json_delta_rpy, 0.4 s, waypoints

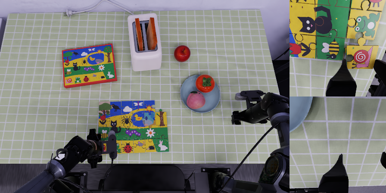R 240 -425 43, -13 -3 -99, 2 -100 2, 74. L 141 190 30, -1 0 -100, -100 -9 1, 55. Camera 149 -3 848, 25 -1 -97, -2 -100 0

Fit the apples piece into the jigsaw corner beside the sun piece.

{"right": {"position": {"x": 37.0, "y": -100.9, "z": -5.6}, "rotation": {"roll": 0.7, "pitch": 3.7, "yaw": 7.7}, "grip": 0.75}, "left": {"position": {"x": 2.3, "y": -7.5, "z": -10.3}, "rotation": {"roll": -0.1, "pitch": -0.9, "yaw": -3.5}, "grip": 0.49}}
